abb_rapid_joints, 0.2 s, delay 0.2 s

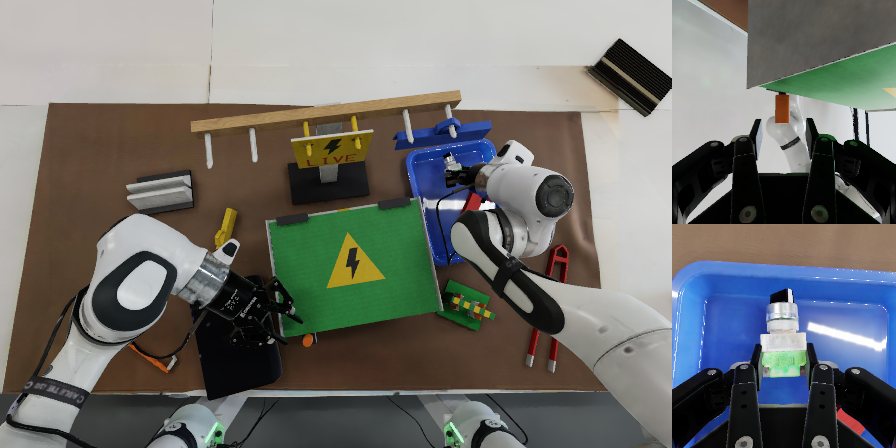R joints 2 23 4 -113 3 161 -11, 716 -328 66, 42 9 -90, 25 -97 2, 37. L joints 8 -7 -25 -129 -58 87 -50, 337 94 238, -52 -73 -45, 81 -58 0, 45. Camera 454 18 866, 15 -2 -99, 0 -100 2
T_ROB_R: MoveAbsJ [1.8,22.7,4.0,-112.8,2.7,161.1,-11.5], vmax, fine, tool0;
T_ROB_R: g_MoveTo 36.9;
T_ROB_L: MoveAbsJ [7.9,-6.6,-24.9,-128.6,-57.6,86.5,-50.1], vmax, fine, tool0;
T_ROB_L: g_MoveTo 45.0;

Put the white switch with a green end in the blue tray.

T_ROB_R: MoveAbsJ [0.1,27.1,6.8,-110.5,4.5,163.7,-14.6], vmax, fine, tool0;
T_ROB_R: g_MoveTo 0.3;
T_ROB_L: g_MoveTo 44.6;
